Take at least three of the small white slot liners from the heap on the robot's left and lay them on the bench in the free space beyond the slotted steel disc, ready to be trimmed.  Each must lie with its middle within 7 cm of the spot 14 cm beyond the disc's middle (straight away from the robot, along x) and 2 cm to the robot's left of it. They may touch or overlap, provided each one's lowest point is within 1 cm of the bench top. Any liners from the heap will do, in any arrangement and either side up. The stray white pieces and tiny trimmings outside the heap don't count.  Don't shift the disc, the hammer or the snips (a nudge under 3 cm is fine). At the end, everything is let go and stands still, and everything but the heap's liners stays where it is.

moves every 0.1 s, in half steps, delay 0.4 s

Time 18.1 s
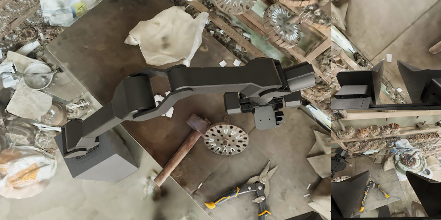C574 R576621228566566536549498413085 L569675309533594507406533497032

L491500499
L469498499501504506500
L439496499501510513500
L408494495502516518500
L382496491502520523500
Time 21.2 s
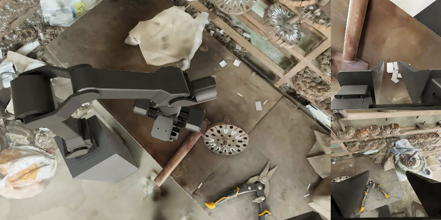C574 R576621228566566536549498413085 L502684301497600499405498531032

L497514501
L500510504
L502502508
L505500510
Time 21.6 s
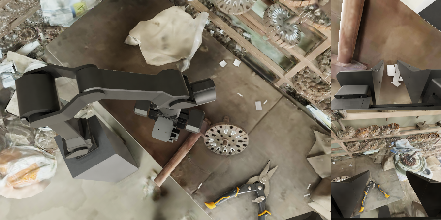C574 R576621228566566536549498413085 L502686301497600499405498531032

L502500511
L503500509
L503498509
L503498509
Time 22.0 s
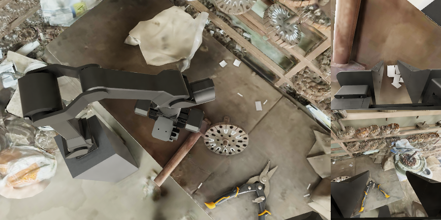C574 R576621228566566536549498413085 L502687302497600499405497531032

L503500509
L502500508
L503500509
L503500509
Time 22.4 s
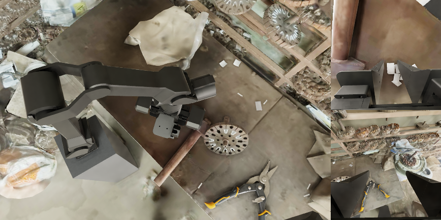C574 R576621228566566536549498413085 L502687304497600499405498531032

L502500508
L503500507
L503500507
L502500508
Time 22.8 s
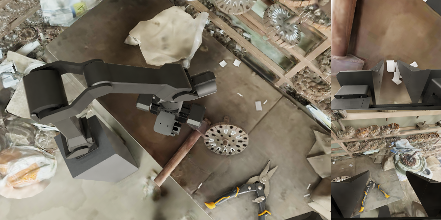C574 R576621228566566536549498413085 L503688306497600499405498531032

L503500507
hold
hold
hold
